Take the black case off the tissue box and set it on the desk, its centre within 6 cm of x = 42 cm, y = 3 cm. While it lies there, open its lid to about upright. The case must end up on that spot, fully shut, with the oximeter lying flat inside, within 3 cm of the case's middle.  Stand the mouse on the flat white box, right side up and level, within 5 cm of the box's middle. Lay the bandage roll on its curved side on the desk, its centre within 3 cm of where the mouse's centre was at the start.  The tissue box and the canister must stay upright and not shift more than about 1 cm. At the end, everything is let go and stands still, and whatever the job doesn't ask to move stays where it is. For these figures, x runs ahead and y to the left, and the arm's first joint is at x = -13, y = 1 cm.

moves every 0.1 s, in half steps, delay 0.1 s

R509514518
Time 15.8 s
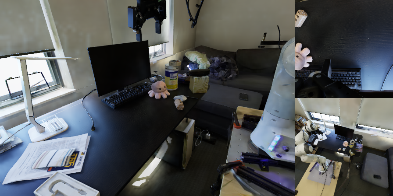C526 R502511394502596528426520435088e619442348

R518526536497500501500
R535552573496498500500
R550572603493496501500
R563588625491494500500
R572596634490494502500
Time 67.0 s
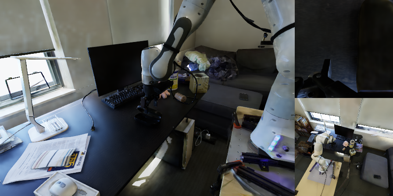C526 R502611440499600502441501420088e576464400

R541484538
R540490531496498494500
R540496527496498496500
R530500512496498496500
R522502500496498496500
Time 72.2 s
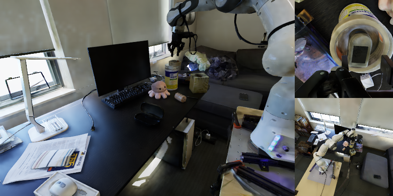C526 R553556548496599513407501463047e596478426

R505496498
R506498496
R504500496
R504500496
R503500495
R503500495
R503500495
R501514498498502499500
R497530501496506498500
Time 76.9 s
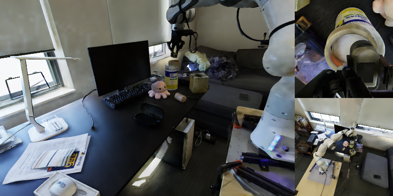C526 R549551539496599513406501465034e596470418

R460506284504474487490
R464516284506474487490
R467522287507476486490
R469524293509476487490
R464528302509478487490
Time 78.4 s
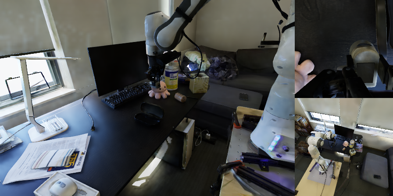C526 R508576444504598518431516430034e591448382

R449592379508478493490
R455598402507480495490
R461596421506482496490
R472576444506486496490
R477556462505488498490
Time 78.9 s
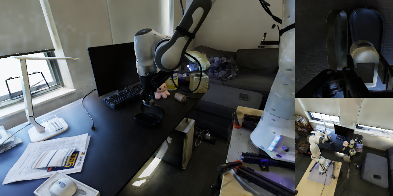C526 R499594423505598521440520423034e583452384

R481528484505492498490
R487508498504494500490
R493496505506496501490
R497492505506496501490
R500490504506496501490
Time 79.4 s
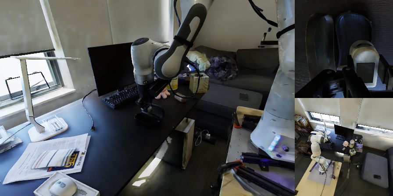C526 R497598421505598521442520421034e579455386

R499492502506496501490
R500492500
R503492499
R503492499
R504492500
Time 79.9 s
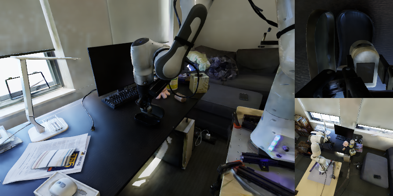C526 R496598421505597523443522421034e578455386

R506494501
R506496501
R507498499
R506500496
R506500496
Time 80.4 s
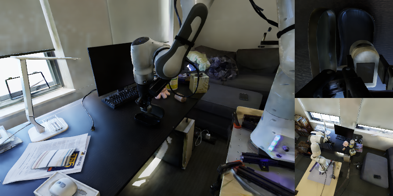C526 R496597422505597524443522421034e579455385

R504500497
hold
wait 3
R493522510
R485542522
R478566531498498499490
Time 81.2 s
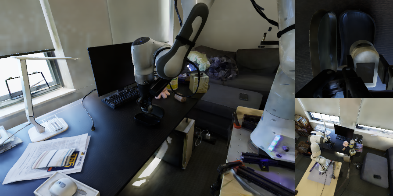C526 R497598422505597525443523421034e578456386

R470590539
R471600537
R472604533
R477592524
R477578520
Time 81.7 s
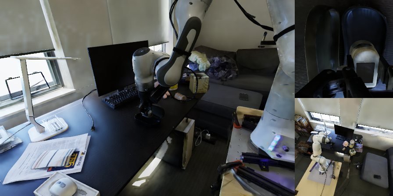C526 R497611427505597524444522420034e572462392

R478554514
R479534512
R479522510
R482514509
R485514508502500501514
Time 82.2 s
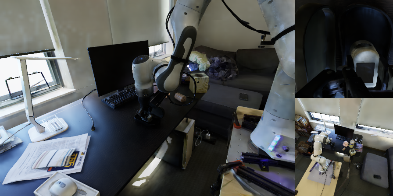C526 R496616428505597523444522420034e568466395

R487516509500500500510
R488516505500500500510
R491514505
R496510503
R499504502
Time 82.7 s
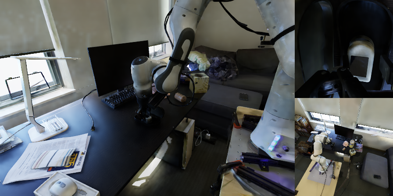C526 R494618429505597524444522420045e567468395

hold
hold
R502498496
R502498496
R502498496
R502498496
R502498496
R502498496
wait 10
R501476494
R500452487
R501416480496500500509
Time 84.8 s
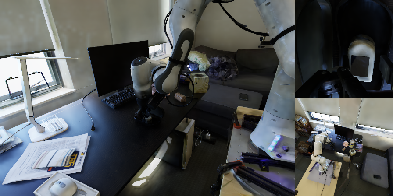C526 R493617428504597524444522420045e569466395

R504388478489502499509
R521370502480500499525
R540364527471500499517
R565406572469498500529
R581452607470498501519
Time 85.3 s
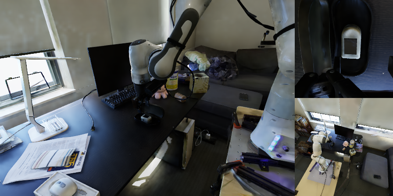C526 R495595431502599511442510419078e579459394

R572514598475498501515
R555560574479496501506
R522588531485496499500
R496604504488496501500
R470582480492496503500
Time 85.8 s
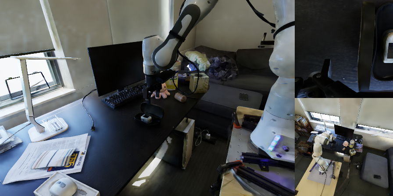C526 R506603441503600502441503419088e583459399

R452556470
R442526464
R439506461
R439496461
R442492460
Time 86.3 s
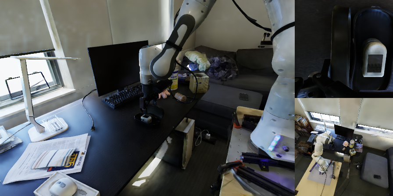C526 R498609430501600500443501418088e578463401

R447500458
R450510457
R455524464
R458536472
R466542488
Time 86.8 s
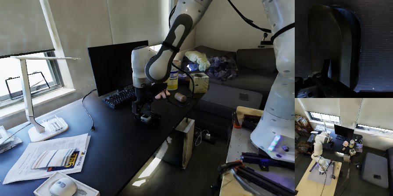C526 R490610419501600500443501418088e573464397

R471544499
R476542508
R476542513
R479532516
R480522517
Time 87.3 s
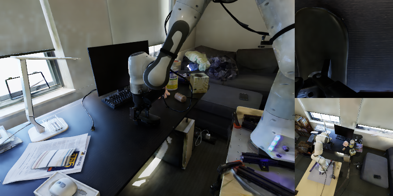C526 R488615416502600500443501418088e570467398

R482514518
R484510519
R484508519
R484510519
R488510516
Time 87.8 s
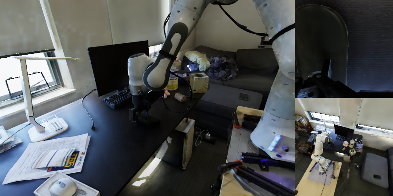C526 R487616417501600500443501418088e569469399

R491508509
R496506504
R499504502
R500504500
R501504498
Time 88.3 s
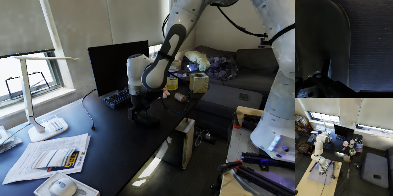C526 R486617418501600501442501418088e568469399

R503504499
R503504499
R503504499
R503504499
R501504498
R503504499
R503504499
R503482499
R503460499
R511418492
R521378486
R535354479
R548346475
R557368475
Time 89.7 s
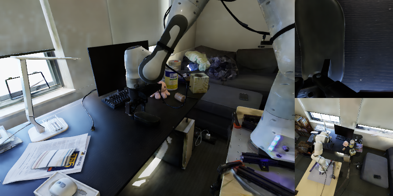C526 R484600417500600501442500419088e574463395

R560396474
R555432478
R547460481
R541476485
R536482486
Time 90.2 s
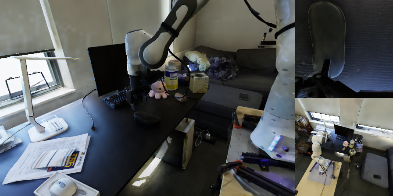C526 R487592416501600502442502419088e580456389

R531482486
R529480487
R525478490
R519480494
R511486496
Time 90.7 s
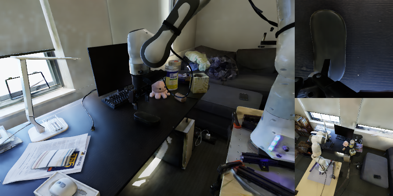C526 R491590415501600500442501418088e582454388

R504494500
R500500500
R496504500
R495506502
R495506502
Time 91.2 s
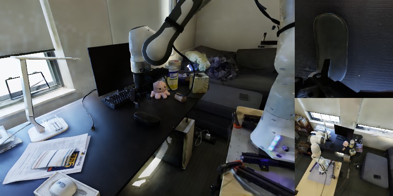C526 R492589414502600501443502418088e583453386

R493506501
R493506501
R493506501
R493504501
R493504501
R492502503
R492500503
R494500504
R496500503
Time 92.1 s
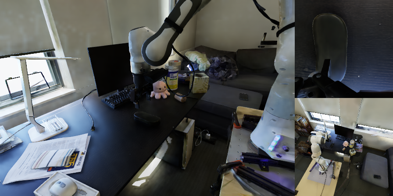C526 R491590414501600500442501418088e583453387

hold
hold
hold
hold
hold
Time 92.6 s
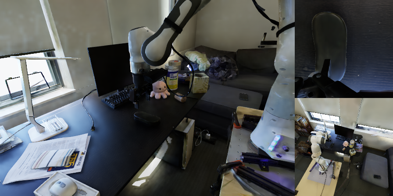C526 R491590414501600500442501418088e583454387

hold
hold
hold
hold
hold
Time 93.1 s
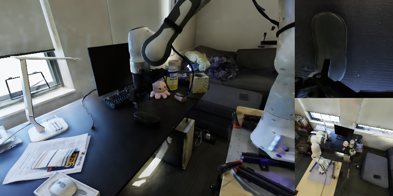C526 R491590414501600500442501418088e583454387

hold
hold
hold
hold
hold
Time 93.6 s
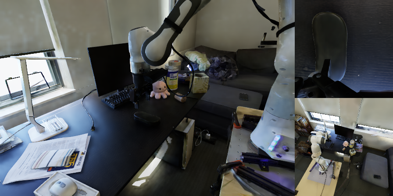C526 R491590414501600500442501418088e583454387

done
